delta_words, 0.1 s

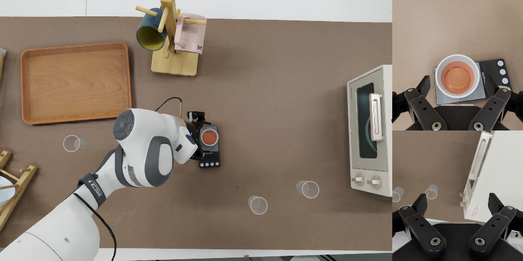R 436 492 68, 5 100 -8, 98 -3 22, 87. L 43 819 51, 57 82 -3, -6 0 -100, 87. Camera 865, 0 100 9, 100 0 0

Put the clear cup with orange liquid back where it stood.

L right 0 tipaway 0 open 1
